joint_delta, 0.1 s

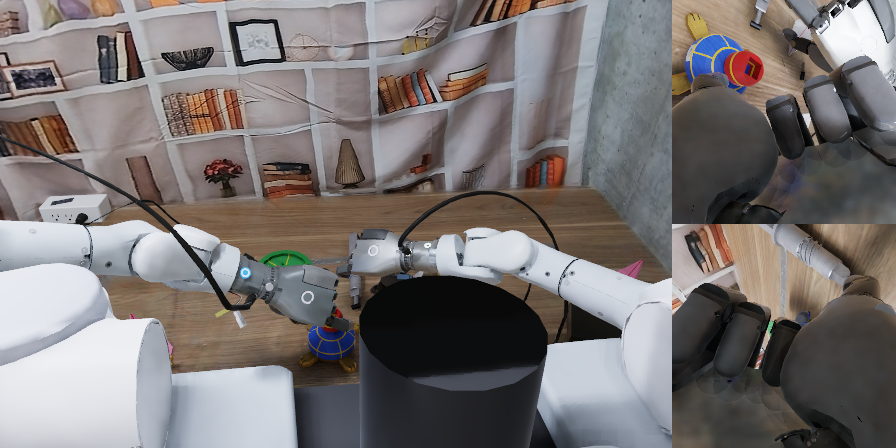R joints -21 -44 -53 -86 -84 23 -9, 608 -64 66, 53 3 -85, -45 -83 -31, 48, tips -36 -144 229, -33 -201 230, -7 -148 128, 12 -151 122, 32 -151 116. L joints -27 59 114 -109 96 -11 27, 475 24 112, 63 -25 -74, -23 -96 13, 53, tips -47 138 233, -47 201 233, -12 147 136, 10 149 133, 29 151 125. Camera -204 71 813, 80 -8 -59, -10 -99 0

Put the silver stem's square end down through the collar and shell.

R508507471498409461474499 L500500500500500500500503t500500500i500500500
